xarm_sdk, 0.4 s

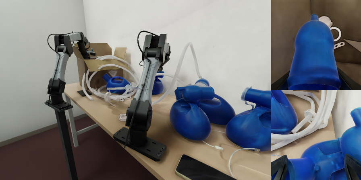R 518 -78 174, 25 73 -64, 96 -24 11, 82. L 406 549 232, 31 17 -93, -26 -93 -25, 54. Camera -312 -514 333, 78 54 -30, 57 -82 0
right.set_servo_cartesian([517.8, -78.0, 174.5, 170.5, -49.6, 83.1])
right.set_gripper_position(712)
left.set_servo_cartesian([406.5, 549.3, 231.5, -164.8, -14.4, -19.4])
left.set_gripper_position(465)

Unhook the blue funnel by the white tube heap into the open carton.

right.set_servo_cartesian([537.1, -94.4, 190.8, 162.1, -49.1, 86.3])
right.set_gripper_position(711)
left.set_servo_cartesian([411.5, 545.8, 232.5, -166.5, -17.7, -19.7])
left.set_gripper_position(625)
